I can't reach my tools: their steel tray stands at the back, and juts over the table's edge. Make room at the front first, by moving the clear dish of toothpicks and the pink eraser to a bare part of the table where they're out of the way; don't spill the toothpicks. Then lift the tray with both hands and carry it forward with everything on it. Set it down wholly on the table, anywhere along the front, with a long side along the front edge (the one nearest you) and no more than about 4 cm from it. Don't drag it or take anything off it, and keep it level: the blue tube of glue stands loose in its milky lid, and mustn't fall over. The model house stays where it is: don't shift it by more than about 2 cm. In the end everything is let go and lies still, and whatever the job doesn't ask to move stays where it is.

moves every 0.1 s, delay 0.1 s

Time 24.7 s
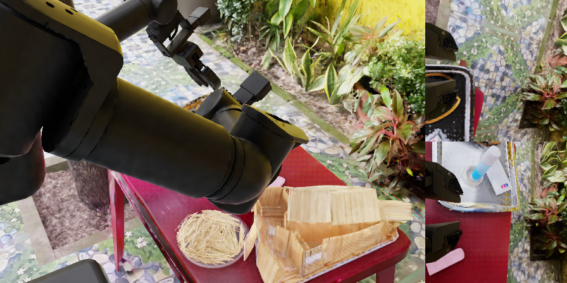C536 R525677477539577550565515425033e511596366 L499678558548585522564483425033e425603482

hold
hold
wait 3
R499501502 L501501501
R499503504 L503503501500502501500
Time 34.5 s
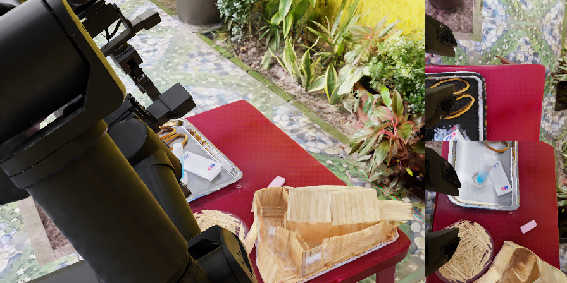C536 R483662431535585539557514419055e496615328 L461666520541590512549489414047e375607476

L501499497
L501499498
hold
hold
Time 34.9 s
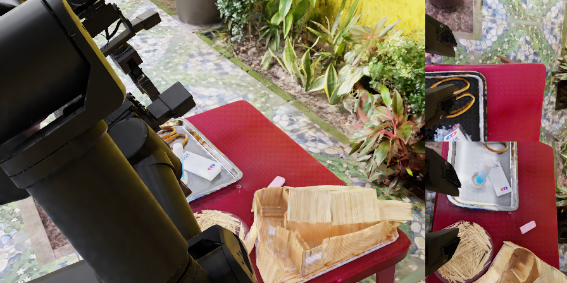C536 R483661431535585539557514419055e496615328 L461666520541590512549489413047e375607476

hold
hold
hold
hold
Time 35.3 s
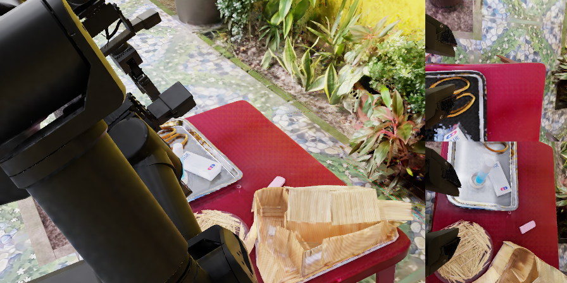C536 R483661431535585539557514419055e496615328 L461666519541590511549489413047e375607476

hold
hold
hold
hold
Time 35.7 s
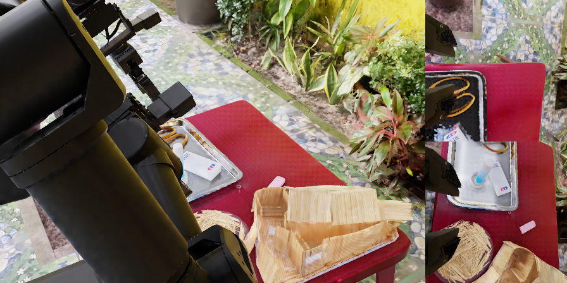C536 R483661431535585539557514419055e496615328 L461666519541590511549489413047e375607476

hold
hold
hold
hold
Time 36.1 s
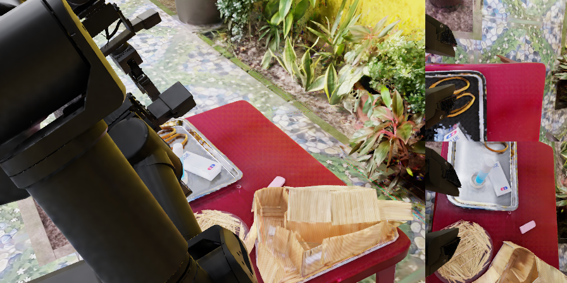C536 R483661431535585539557514419055e496615328 L461666519541590511549489413047e375607476

done
